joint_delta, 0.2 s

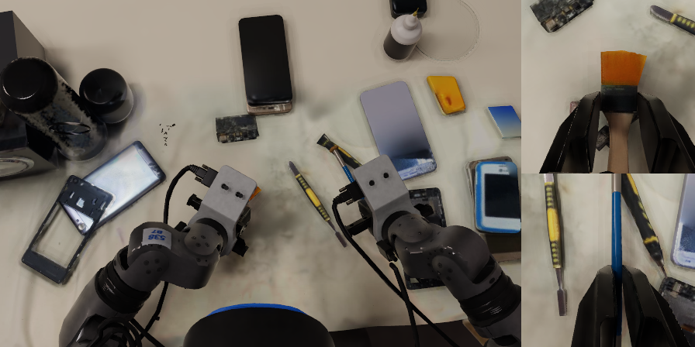R joints -20 -49 13 -30 78 68 -29, 241 -142 46, 46 25 -85, 45 -89 -1, 6. L joints -31 30 -25 -28 -93 75 69, 243 39 45, 50 -29 -81, -51 -86 -1, 26. Camera 107 7 958, 19 0 -98, -2 -100 0

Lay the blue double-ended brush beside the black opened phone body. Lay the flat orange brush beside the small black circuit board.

R528469488488476484544494 L520503476474486499516493
